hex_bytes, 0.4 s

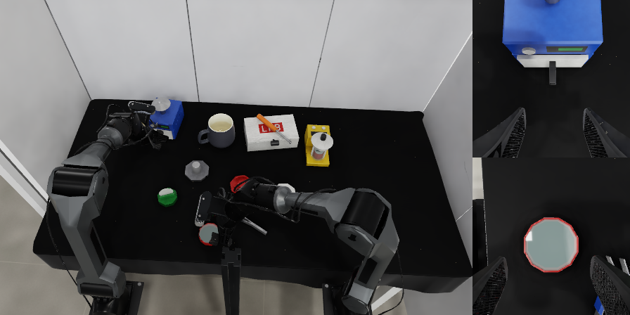R -55 905 410, -41 91 5, 12 0 99, 74. L -266 888 701, 9 88 46, 98 0 -20, 52. Camera 961, 0 81 58, 100 0 0

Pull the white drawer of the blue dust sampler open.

8008008008008008003F28427F887181382380A7DB
